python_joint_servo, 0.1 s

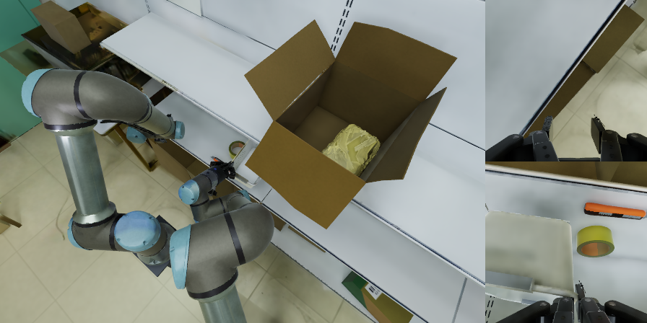R joints 148 -33 93 -192 -131 33, 442 315 195, 82 9 -56, -13 99 -4, 5. L joints 124 -54 119 -163 -92 -94, 385 717 123, 12 5 -99, -78 -62 -13, 47. Camera 51 -58 1172, 39 30 -87, 61 -79 0
right.servo_j([2.580, -0.580, 1.620, -3.353, -2.285, 0.580])
right.gripper.move(0.005)
left.servo_j([2.162, -0.948, 2.073, -2.841, -1.603, -1.637])
left.gripper.move(0.047)

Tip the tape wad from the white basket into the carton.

right.servo_j([2.578, -0.441, 1.516, -3.335, -2.373, 0.567])
right.gripper.move(0.000)
left.gripper.move(0.046)
